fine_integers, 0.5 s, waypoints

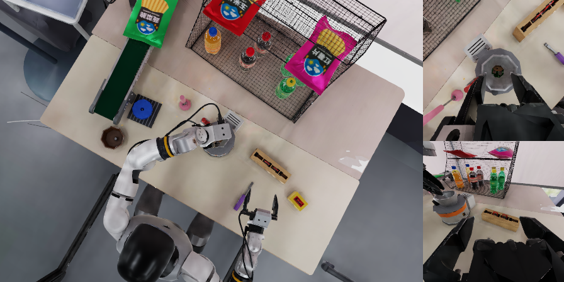R 277 -231 153, 92 23 -31, 24 -97 0, 81. L 381 -2 136, 30 -35 -89, -78 -62 -2, 43. Camera 263 -42 1268, 8 4 -100, 47 -88 0
27734,-23075,15308,-24168,-2907,-17509,8056,38064,-240,13605,25928,-12538,6474,4298

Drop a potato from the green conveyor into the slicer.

27735,-23067,15301,-24155,-2900,-17527,8177,34272,7751,15917,25811,-9693,10428,4359
